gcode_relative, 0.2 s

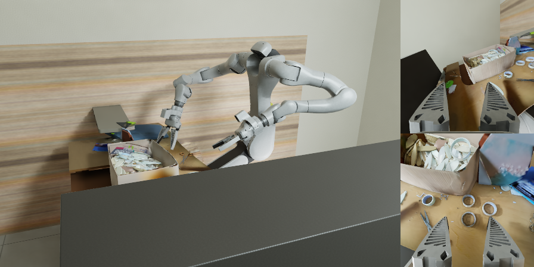R 499 -187 58, 41 19 -89, 42 -91 0, 119. L 352 260 194, 91 -1 -42, -15 -95 -29, 118. Camera 955 1686 830, -32 -88 -34, -94 34 0

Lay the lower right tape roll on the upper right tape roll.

T1 G91 G1 X-0.5 Y-0.3 Z-0.8
